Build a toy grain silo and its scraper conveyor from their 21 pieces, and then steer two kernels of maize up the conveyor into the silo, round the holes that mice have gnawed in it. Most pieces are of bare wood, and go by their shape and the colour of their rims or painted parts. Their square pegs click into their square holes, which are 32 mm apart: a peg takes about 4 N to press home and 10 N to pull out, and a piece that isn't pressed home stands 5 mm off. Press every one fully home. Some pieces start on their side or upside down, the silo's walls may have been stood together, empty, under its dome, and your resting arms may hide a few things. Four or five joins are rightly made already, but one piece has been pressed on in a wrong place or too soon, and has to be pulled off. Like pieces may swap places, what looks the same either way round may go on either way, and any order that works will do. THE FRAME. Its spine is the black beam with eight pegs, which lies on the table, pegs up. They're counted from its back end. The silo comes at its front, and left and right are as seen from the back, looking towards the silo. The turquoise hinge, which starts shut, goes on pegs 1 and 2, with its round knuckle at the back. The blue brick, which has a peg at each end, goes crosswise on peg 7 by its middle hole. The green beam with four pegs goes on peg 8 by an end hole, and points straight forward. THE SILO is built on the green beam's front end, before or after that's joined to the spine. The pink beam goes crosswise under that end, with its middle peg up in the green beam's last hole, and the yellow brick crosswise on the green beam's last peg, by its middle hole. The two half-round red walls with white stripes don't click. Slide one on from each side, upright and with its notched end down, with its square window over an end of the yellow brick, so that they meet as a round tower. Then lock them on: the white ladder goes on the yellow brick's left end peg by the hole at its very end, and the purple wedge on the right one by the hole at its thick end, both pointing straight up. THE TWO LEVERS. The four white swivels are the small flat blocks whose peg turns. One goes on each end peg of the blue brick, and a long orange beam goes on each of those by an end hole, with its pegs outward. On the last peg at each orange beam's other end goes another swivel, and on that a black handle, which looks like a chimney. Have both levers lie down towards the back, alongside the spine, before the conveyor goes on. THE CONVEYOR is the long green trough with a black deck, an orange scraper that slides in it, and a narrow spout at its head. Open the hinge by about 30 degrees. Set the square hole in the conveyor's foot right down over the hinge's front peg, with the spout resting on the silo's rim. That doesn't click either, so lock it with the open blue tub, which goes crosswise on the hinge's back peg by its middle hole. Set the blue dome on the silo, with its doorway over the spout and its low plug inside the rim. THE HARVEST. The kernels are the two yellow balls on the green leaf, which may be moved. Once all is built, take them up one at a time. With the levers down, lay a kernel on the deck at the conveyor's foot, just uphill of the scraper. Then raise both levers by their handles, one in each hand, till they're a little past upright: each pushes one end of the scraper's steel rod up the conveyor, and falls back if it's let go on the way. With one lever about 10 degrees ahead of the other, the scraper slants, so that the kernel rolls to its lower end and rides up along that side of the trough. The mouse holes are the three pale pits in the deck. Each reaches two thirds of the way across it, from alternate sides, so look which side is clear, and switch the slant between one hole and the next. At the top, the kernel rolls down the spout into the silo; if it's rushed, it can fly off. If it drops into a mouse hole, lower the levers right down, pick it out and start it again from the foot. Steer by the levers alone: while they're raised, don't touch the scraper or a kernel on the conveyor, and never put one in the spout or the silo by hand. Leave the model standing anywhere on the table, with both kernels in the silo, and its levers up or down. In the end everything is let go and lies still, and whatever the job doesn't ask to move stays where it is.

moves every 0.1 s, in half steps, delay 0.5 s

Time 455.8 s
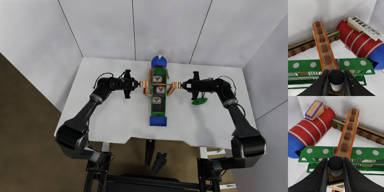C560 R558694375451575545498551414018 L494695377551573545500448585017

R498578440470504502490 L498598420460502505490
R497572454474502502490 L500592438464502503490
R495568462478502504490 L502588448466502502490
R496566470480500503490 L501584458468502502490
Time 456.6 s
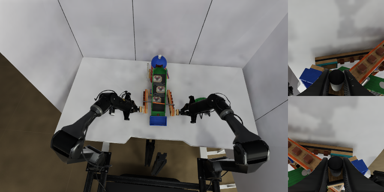C560 R558721350452587511499512401018 L493720351549586514501483599017

R495560492482500501490 L499572486476502502490
R498544494486500501490 L499554490480502501490
R498530496490500503490 L499542490484502499490
R498512496494500502525 L501524490490502499526
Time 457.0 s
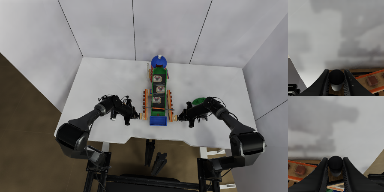C560 R557733347451587500499500400018 L493733347549587501501498600017

R498502494496500502525 L501512490494502500526
R498498496498500500519 L501506490494502500520
R498496496 L499506486492502501500
R498494498 L501506484492504501500
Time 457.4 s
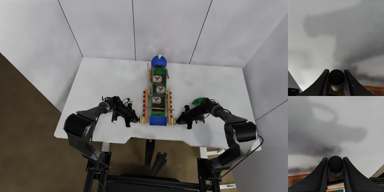C560 R557742346451587493499491400018 L493742347548587493501507600017

R500494498 L501504484492504501500
R500496498 L501504486492504501500
R500496498 L501502488494502500500
R500496498 L499500492
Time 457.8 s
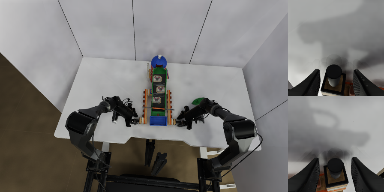C560 R557743346451587492499490401041 L493743348548587494501506600041

R508482499 L492486497
R516468503 L484472499
R526450504 L472452504
R537438509 L465436510
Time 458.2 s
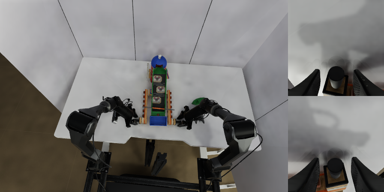C560 R557743346451587491499490401041 L493744347548587491502509600041

R537438509 L463434513
R535442508 L465438510
R523462506 L474460506
R512480505 L484478503
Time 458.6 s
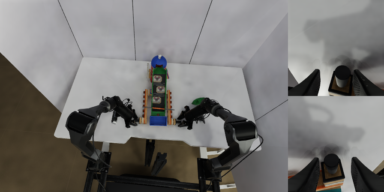C560 R559740345450586490500488401041 L492741346548587489502512599041

R506492506 L492490503
R505494508 L494492504
R505494508 L496492504
R503494508 L496492504
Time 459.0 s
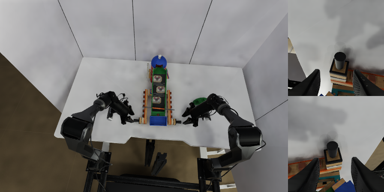C560 R564731346450586490500489401041 L487732347549587489502512599041

R502496506 L498496502
R502498504
hold
hold
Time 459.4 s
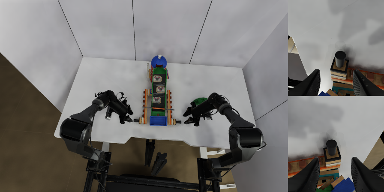C560 R564730346450586490500488401041 L486731347548587489502511599041

hold
hold
hold
hold
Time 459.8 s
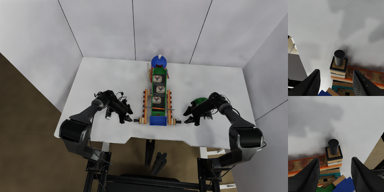C560 R564730347450586491500489401041 L486731347548587490502510599041

hold
hold
hold
hold
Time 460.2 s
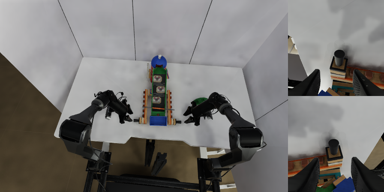C560 R564730347450586491500489401041 L486731347548587490502510599041

hold
hold
hold
hold
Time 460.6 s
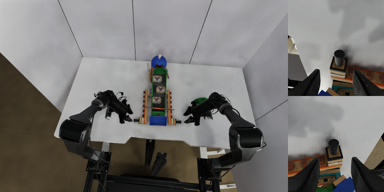C560 R564730347450586491499489401041 L486731347548587490502510599041

done
